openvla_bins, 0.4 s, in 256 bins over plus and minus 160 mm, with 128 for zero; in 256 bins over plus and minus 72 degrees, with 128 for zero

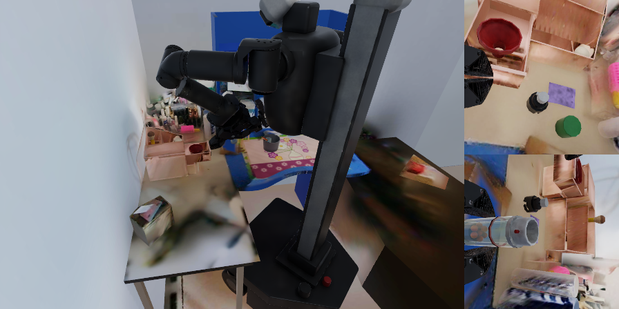R 9 -108 1439, -89 46 -5, -33 -55 77, 38. L -97 -32 1219, -54 51 67, 82 13 56, 0. Camera 795, 0 -81 -58

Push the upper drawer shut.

128 128 128 128 128 128 0 96 132 122 128 128 128 0
